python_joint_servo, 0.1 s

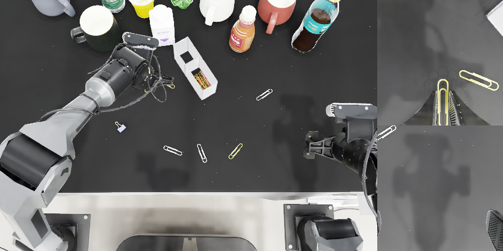R joints 1 52 -42 -3 62 4, 197 -312 151, 41 -2 -91, -3 -100 1, 98. L joints -34 113 -82 7 49 -24, 383 89 39, 24 -7 -97, -21 -98 2, 9. Camera 54 -5 893, 24 -1 -97, -3 -100 0
right.servo_j([0.013, 0.910, -0.730, -0.059, 1.079, 0.077])
right.gripper.move(0.098)
left.servo_j([-0.588, 1.964, -1.433, 0.115, 0.851, -0.417])
left.gripper.move(0.009)

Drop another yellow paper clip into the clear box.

left.servo_j([-0.634, 1.934, -1.472, 0.153, 0.880, -0.577])
left.gripper.move(0.004)
